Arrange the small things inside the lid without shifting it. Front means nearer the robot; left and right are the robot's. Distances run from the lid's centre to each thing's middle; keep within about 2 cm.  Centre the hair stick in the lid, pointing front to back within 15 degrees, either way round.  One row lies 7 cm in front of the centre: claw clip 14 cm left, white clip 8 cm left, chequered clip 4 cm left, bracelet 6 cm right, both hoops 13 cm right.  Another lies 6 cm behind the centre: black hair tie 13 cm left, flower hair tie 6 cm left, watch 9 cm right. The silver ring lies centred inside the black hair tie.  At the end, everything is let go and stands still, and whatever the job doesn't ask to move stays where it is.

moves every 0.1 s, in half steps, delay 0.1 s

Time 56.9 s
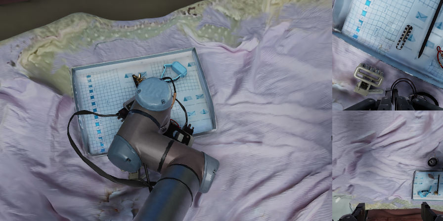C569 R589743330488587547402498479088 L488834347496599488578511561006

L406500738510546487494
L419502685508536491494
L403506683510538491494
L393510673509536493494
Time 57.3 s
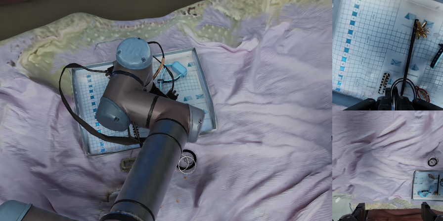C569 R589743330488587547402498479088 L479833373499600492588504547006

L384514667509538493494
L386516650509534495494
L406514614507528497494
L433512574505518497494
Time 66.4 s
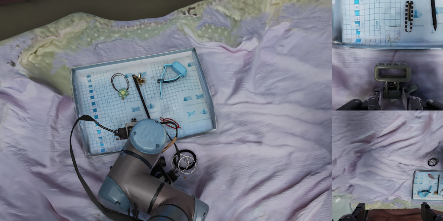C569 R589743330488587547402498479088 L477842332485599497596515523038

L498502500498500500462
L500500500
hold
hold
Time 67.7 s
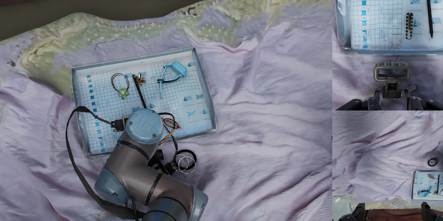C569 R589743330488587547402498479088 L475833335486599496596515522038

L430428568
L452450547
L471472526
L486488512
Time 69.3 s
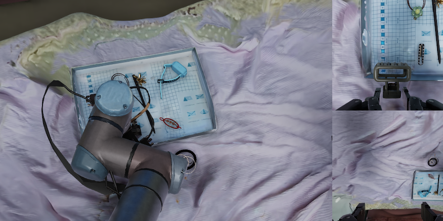C569 R589743330488587547402498479088 L463825347488599498597512522038

L471526530
L471526530
L471528530503502496490
L471528530
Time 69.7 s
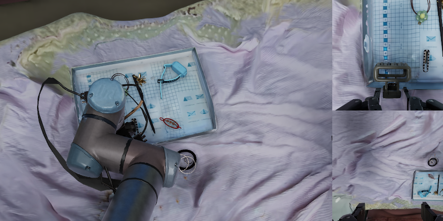C569 R589743330488587547402498479088 L460828350490599499597510521038

L471528528
L473528528501500496490
L476532524
L481536519
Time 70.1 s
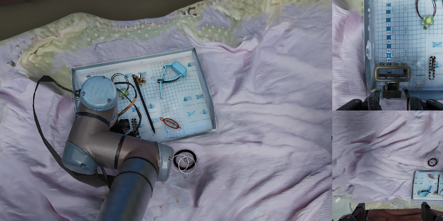C569 R589743330488587547402498479088 L456832354491600500597509521038

L483540516
L488532510
L493530507
L495526503
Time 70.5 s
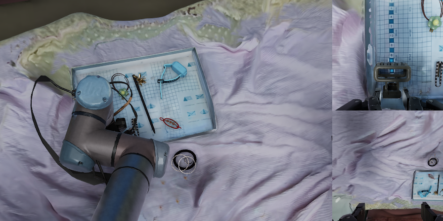C569 R589743330488587547402498479088 L454836355492600500597508521038

L498524502
L498522500
L498518500500502500514
L498512498500502500510
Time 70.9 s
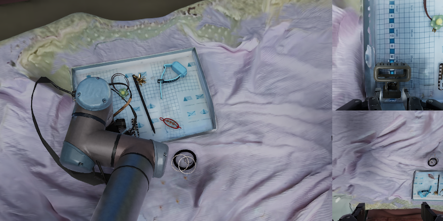C569 R589743330488587547402498479088 L454839356492600500597508521038

L498506498500500500510
L498504498500500500510
L498502498500500500507
hold
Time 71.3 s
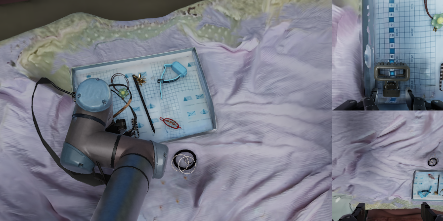C569 R589743330488587547402498479088 L454840356492600500598508520048

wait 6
L502486500
L502472500
L518456489499516496473
L534442479499530492473
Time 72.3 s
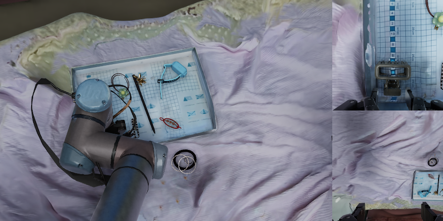C569 R589743330488587547402498479088 L453839355492600500598508520048

L531452481499530492473
L525466484499524494490
L516480488501514496487
L509488493500508498500
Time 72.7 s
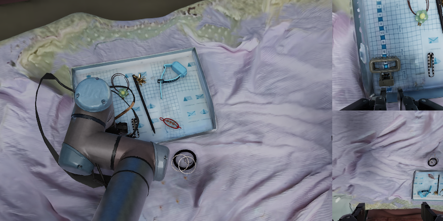C569 R589743330488587547402498479088 L457834353495600500599505510021

L505494497
L502496498
hold
hold
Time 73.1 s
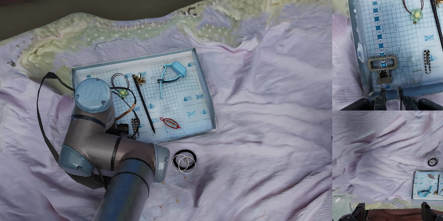C569 R589743330488587547402498479088 L457833353495600500600505507021

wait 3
L507502497498504500500
L521504485499516496500
L543508471495536493500
L565510452494556487500
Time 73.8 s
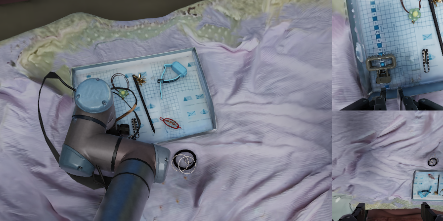C569 R589743330488587547402498479088 L458833352496600500600504504021

L586512435493574483500
L598514423493586481500
L601514415493592479500
L597512414496590477500
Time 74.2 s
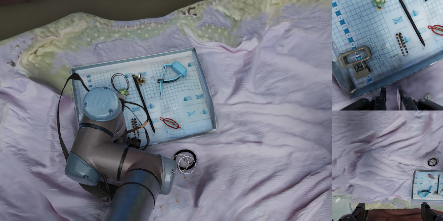C569 R589743330488587547402498479088 L468834345502600497597498477021

L584510422497580479500
L565508438499562484500
L543504458500542490500
L524502476499524494500
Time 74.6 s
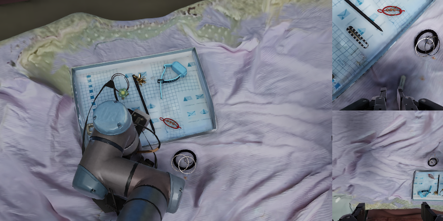C569 R589743330488587547402498479088 L478835336509599494584489446021

L512500488501512496500
L507500495500506498500
hold
hold
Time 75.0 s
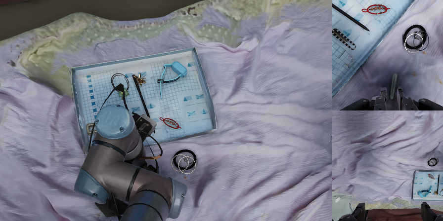C569 R589743330488587547402498479088 L480836334510599493579487440021

hold
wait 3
L502512498498508498500
L505524497495516493500
L507536495493524491500
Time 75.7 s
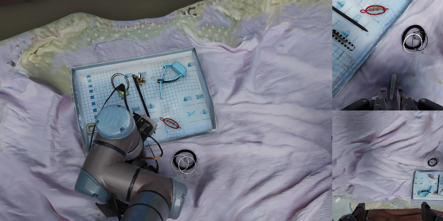C569 R589743330488587547402498479088 L481836334511599493578487439021

L507544495493522491500
L507546497495520491500
L507548495497516493500
L507544497499512496500
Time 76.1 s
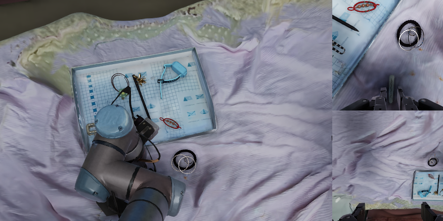C569 R589743330488587547402498479088 L482840333514598489571483432021

L505538495498508498500
L503532494
L503524496
L503518496
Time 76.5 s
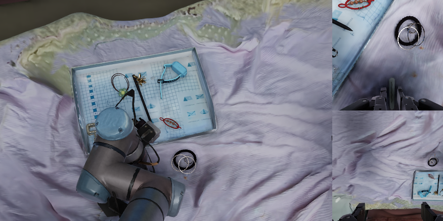C569 R589743330488587547402498479088 L482844333515598489568481430021

L500512498
L500508498
L500506498500500500479
L500504498500500500479
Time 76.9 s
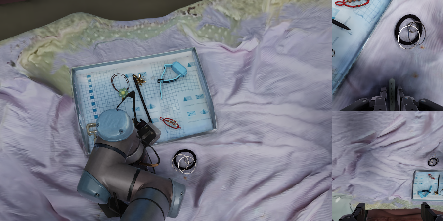C569 R589743330488587547402498479088 L483846332515598488568481429021

L500504500500500500479
hold
L500500500500500500492
L500500500500500500492
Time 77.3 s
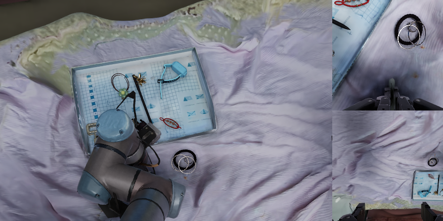C569 R589743330488587547402498479088 L483846332515598488568481429008

L498500500500500500492
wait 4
L498494500
L498486502
L492468511500496502492
L486450522500492502492
L473430556503478505492
L460416585505464507492
L453412604505454509492
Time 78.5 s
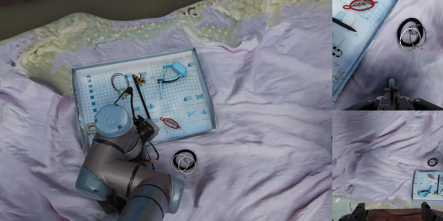C569 R589743330488587547402498479088 L481842335514598489571482432008

L447410613506448511492
L459430589505460509492
L470454560503472507492
L482472534501484504492
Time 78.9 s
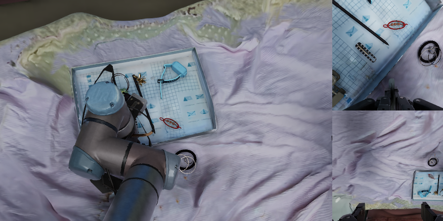C569 R589743330488587547402498479088 L476832347512599493583486446008

L489486516502492502492
L494492509
L497494506
L497496504
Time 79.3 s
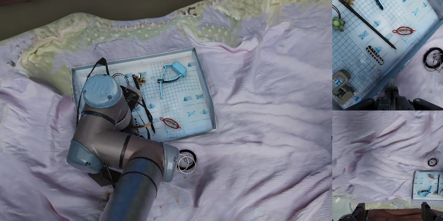C569 R589743330488587547402498479088 L474830350511599494586488450008

hold
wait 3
L496506510502486502492
L493510519503472507492
L487516528505458509492
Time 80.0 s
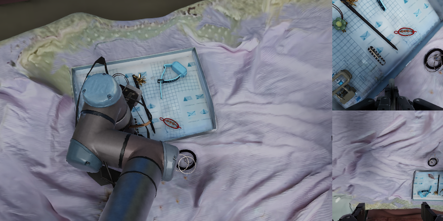C569 R589743330488587547402498479088 L474830350511599495587488451008

L484522534504448511492
L484522538504444513492
L483524540506442513492
L483524540506440513492
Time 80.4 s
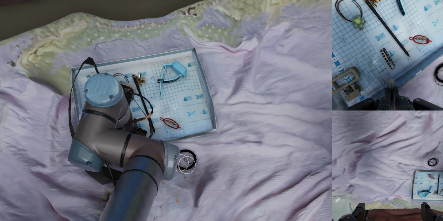C569 R589743330488587547402498479088 L472832354507600499595493469008

L483524540506440513492
L483524540506440513492
L483524540506440513492
L483526540506442513492
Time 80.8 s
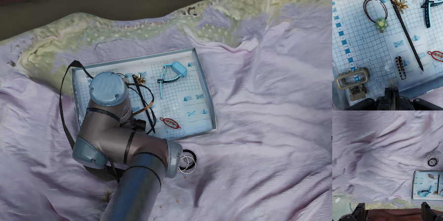C569 R589743330488587547402498479088 L469834359501600502600499494008

L484530538506444513492
L487536530505458509492
L490542523503472507492
L493546515502484502492
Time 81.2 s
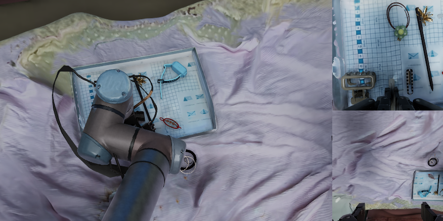C569 R589743330488587547402498479088 L467837363495600504599504517008

L496546510500492502492
L497540506
L497532504
L498522502500500500514
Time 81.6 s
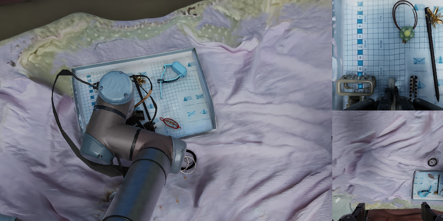C569 R589743330488587547402498479088 L467842365494600504598505521008

L500516502500500500509
L500510500500500500509
L500508498500500500509
L498506498
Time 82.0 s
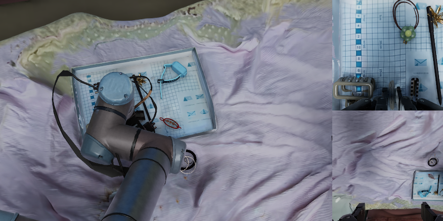C569 R589743330488587547402498479088 L467844365494600505598505522017

L498506498
L498504498
L500504498
hold
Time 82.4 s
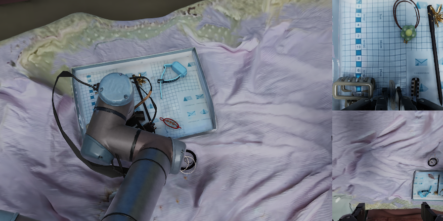C569 R589743330488587547402498479088 L467845365494600505598505522017

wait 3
L502488500
L502478500
L524458488498516500500
L546438477496532497500
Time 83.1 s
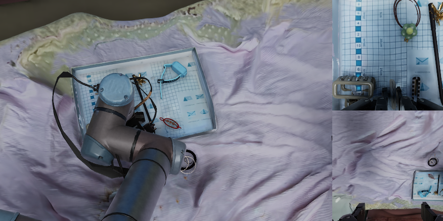C569 R589743330488587547402498479088 L467845365494600504598505522017

L544446479496532497500
L535458483498526498500
L522474489498516498500
L511486494500508498500
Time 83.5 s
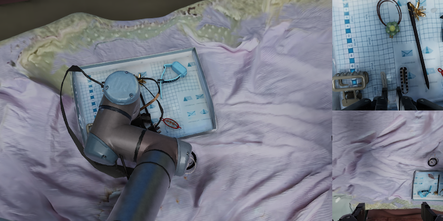C569 R589743330488587547402498479088 L471839362495600503599505510017

L507490497
L502494498
L502496500
hold
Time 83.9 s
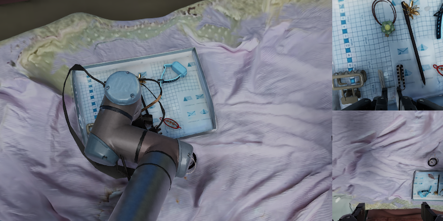C569 R589743330488587547402498479088 L472838362496600503600504507017

hold
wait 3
L546500481498510500500
L644498434496532497500
L732496380492554497500
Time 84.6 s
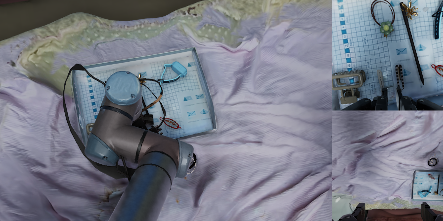C569 R589743330488587547402498479088 L474837361496600504600504506017

L711496388494550497500
L697496384494548497500
L631498418496532497500
L582500444498520498500
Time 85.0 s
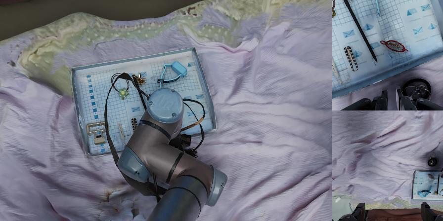C569 R589743330488587547402498479088 L499837349498600502599502486017

L544500469498512500500
L521500483
L510500491
L505500497
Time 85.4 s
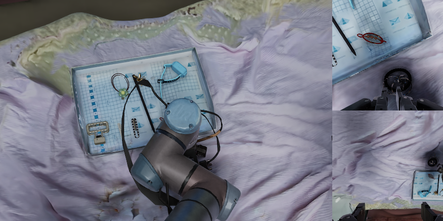C569 R589743330488587547402498479088 L506837344499600501598502480017

hold
hold
hold
hold
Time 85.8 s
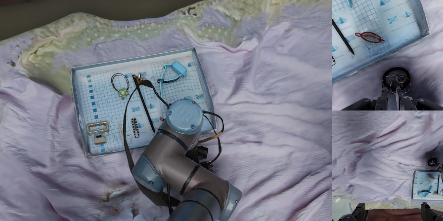C569 R589743330488587547402498479088 L507837343498600501598502479017

hold
L498510502509506495500
L498524500515514492500
L498536498519518493500
L498542498519518493500
L498546498517518495500
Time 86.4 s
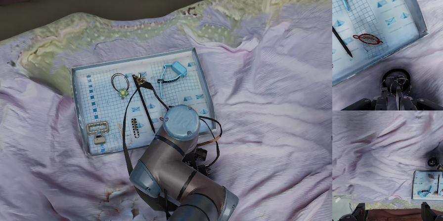C569 R589743330488587547402498479088 L507838343500600505597501476017

L498548498515516494500
L498550498515514494500
L498542498511510496500
L500536500507506497500
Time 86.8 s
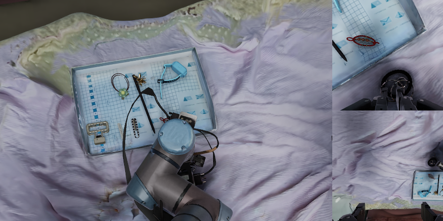C569 R589743330488587547402498479088 L507843344504599512595500469017

L500526500
L500518500
L498512498
L498508498
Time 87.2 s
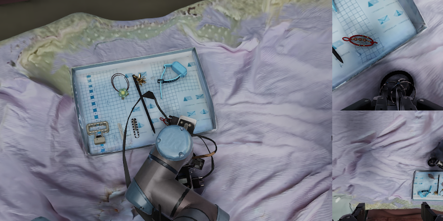C569 R589743330488587547402498479088 L507847344505599515594500466017

L498506498500500500483
L498502498500500500483
L498500498500500500483
hold
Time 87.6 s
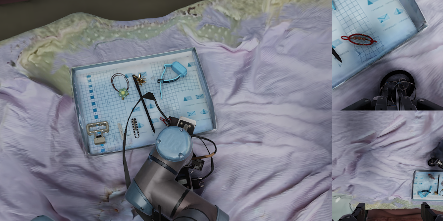C569 R589743330488587547402498479088 L507848344506599515594500466017

hold
hold
hold
hold
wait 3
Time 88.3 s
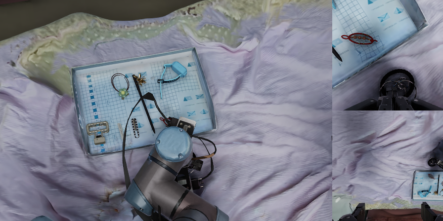C569 R589743330488587547402498479088 L507848343506599515594500466003

L500494500
L500486500
L501472504
L501458508
L508436548
L514418585
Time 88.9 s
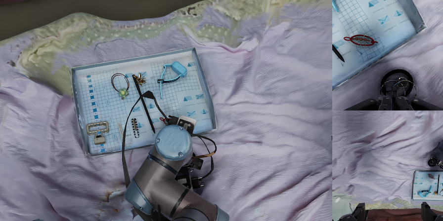C569 R589743330488587547402498479088 L507845344505599515594500466003

L519414608
L519414619
L513438591
L510460562
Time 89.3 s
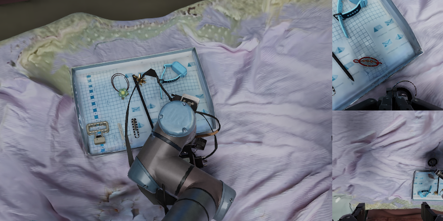C569 R589743330488587547402498479088 L509835355506599515594500466003

L506480535
L503492517
L503498509
hold
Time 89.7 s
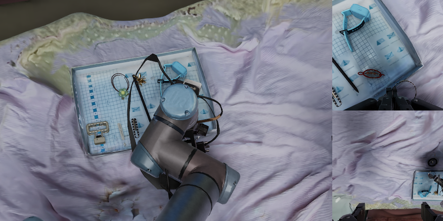C569 R589743330488587547402498479088 L510831361506599515594500466003

hold
hold
hold
hold
